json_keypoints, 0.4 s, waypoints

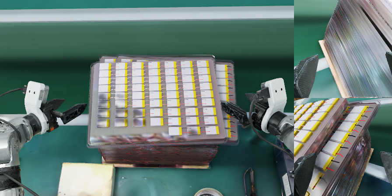R 406 -185 231, 72 59 -37, 47 -80 -38, 82. L 406 224 210, 69 -59 -42, -43 -80 41, 82. Camera 0 1 925, 51 4 -86, 2 -100 -3
{"right": {"points": [319.7, -255.9, 274.8, 381.9, -144.1, 250.0, 429.4, -225.3, 211.4]}, "left": {"points": [323.4, 294.3, 259.5, 384.3, 182.6, 230.7, 428.6, 264.5, 188.4]}}

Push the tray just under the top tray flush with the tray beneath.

{"right": {"points": [317.6, -251.4, 274.7, 381.0, -140.4, 249.1, 427.2, -222.8, 210.1]}, "left": {"points": [323.7, 293.5, 260.6, 386.3, 181.7, 235.9, 433.0, 263.4, 196.1]}}
